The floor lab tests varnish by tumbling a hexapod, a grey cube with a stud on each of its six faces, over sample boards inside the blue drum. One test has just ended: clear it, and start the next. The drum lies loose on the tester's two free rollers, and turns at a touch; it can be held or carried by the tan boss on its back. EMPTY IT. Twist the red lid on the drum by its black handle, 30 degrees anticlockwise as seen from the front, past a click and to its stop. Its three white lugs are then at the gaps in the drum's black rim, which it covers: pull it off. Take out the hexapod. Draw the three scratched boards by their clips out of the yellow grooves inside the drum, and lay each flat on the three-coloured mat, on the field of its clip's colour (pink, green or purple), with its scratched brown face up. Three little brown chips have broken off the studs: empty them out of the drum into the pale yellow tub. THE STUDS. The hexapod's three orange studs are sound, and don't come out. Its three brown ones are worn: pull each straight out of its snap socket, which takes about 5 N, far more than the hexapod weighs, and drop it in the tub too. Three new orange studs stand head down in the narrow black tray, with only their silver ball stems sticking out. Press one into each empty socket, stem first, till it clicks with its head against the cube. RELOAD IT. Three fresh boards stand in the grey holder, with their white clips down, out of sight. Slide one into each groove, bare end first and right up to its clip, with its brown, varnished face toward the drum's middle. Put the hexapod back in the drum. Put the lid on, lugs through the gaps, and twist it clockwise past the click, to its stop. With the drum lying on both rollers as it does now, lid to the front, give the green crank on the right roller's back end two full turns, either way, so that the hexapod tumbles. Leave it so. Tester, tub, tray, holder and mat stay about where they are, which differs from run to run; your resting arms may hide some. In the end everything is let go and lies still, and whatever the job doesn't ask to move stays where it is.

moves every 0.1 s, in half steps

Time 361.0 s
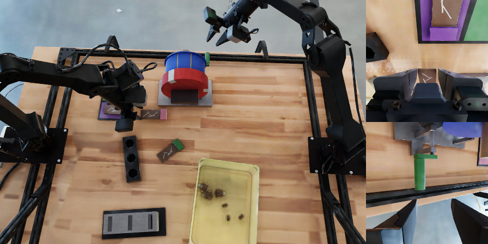C569 R519686394444581484417444504035 L456705340538593497507501600033

L428498594493502505490
L425494583492502501490
L431494568494502497490
L445492550495502495490
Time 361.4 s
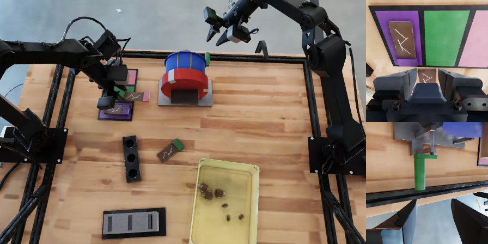C569 R519686394444581484417444504035 L442704356537592492508505600033

L464494528
L487496510
hold
hold
